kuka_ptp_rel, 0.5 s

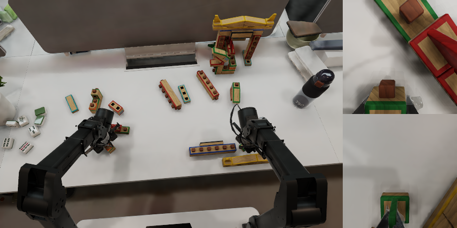R joints 0 96 63 -48 12 59, 321 -338 43, 14 -22 -97, -86 -51 0, 5. L joints -15 109 74 -44 -14 -55, 378 247 20, 19 17 -97, 67 -74 0, 31. Camera 39 -28 903, 46 -1 -89, -7 -100 -2

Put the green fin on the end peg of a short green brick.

R: PTP_REL {A1 2.48, A2 -8.06, A3 13.16, A4 -17.05, A5 -15.20, A6 -26.96}
R: GRIP(0.0)
L: PTP_REL {A1 -3.24, A2 -11.91, A3 -4.27, A4 1.76, A5 17.35, A6 29.11}
L: GRIP(19.9)
